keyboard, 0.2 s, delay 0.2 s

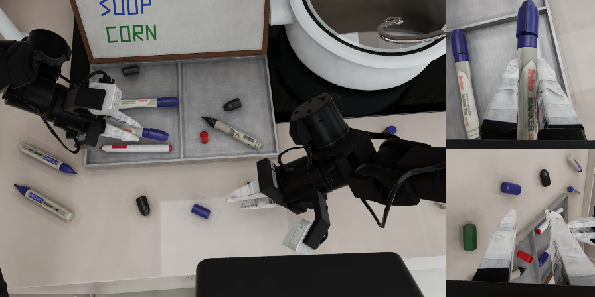R 28 589 128, -80 58 -18, -60 -78 15, 30. L -158 613 261, 73 68 -6, -14 7 -99, 16. Camera 684, 0 94 35, 100 0 0

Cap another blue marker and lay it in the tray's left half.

R> d22 f2 w4 k4 e7 l1 L> a1 f16 w17 k1 q4 x16
